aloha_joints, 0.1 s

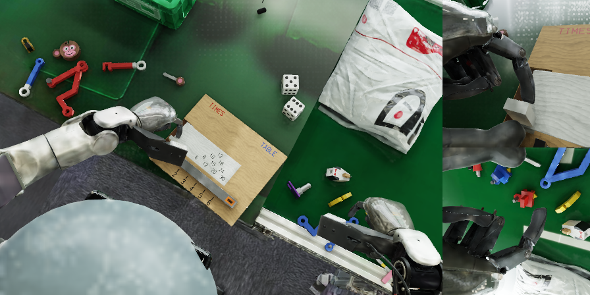R joints -27 -40 24 -97 36 53 -2, 371 -293 137, -24 14 -96, 91 38 -17, 43, tips 95 93 104, 39 151 136, 15 103 70, -4 109 76, -20 104 68. L joints -24 23 -41 -78 -35 -17 9, 382 170 37, -9 -34 -94, -98 21 2, 19, tips 92 -109 95, 40 -137 131, 15 -102 70, -3 -112 70, -17 -107 70. Camera 141 -94 1157, 24 13 -96, 47 -88 0
[-0.411, 0.403, -0.720, -1.354, -0.617, -0.302, 0.152, 0.22, 0.092, -0.109, 0.095, 0.040, -0.137, 0.131, 0.015, -0.102, 0.070, -0.003, -0.112, 0.070, -0.017, -0.107, 0.070, -0.477, -0.703, 0.419, -1.694, 0.625, 0.933, -0.038, 0.48, 0.095, 0.093, 0.104, 0.039, 0.151, 0.136, 0.015, 0.103, 0.070, -0.004, 0.109, 0.076, -0.020, 0.104, 0.068]

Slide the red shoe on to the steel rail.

[-0.410, 0.434, -0.700, -1.427, -0.591, -0.347, 0.182, 0.29, 0.092, -0.109, 0.095, 0.040, -0.136, 0.131, 0.015, -0.102, 0.070, -0.003, -0.112, 0.070, -0.017, -0.107, 0.070, -0.489, -0.678, 0.461, -1.647, 0.700, 0.887, 0.000, 0.46, 0.095, 0.093, 0.104, 0.039, 0.152, 0.136, 0.015, 0.103, 0.070, -0.004, 0.109, 0.076, -0.020, 0.104, 0.068]
